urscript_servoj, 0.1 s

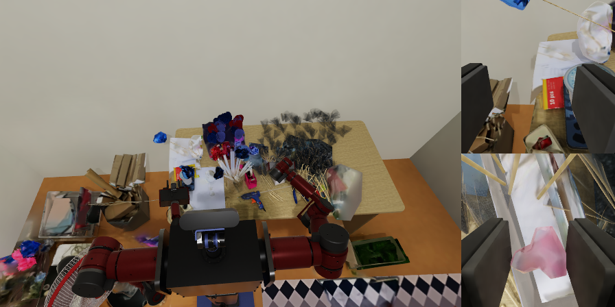R joints 149 -76 31 63 37 -76 -137, 568 -373 99, 40 -1 -91, -4 -100 -1, 31. L joints -70 -110 143 -104 89 61 -49, 463 234 195, 94 17 -30, 12 -97 -19, 48. Camera -184 -43 1391, 57 -4 -82, -7 -100 -1
servoj([2.6003, -1.3333, 0.5406, 1.1047, 0.6467, -1.3336, -2.3887]) # right
rq_move(153) # right
servoj([-1.2264, -1.9251, 2.4912, -1.8074, 1.5469, 1.0679, -0.8605]) # left
rq_move(98) # left

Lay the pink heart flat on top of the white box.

servoj([2.5925, -1.3323, 0.5391, 1.0954, 0.6455, -1.3183, -2.3960]) # right
rq_move(159) # right
rq_move(101) # left
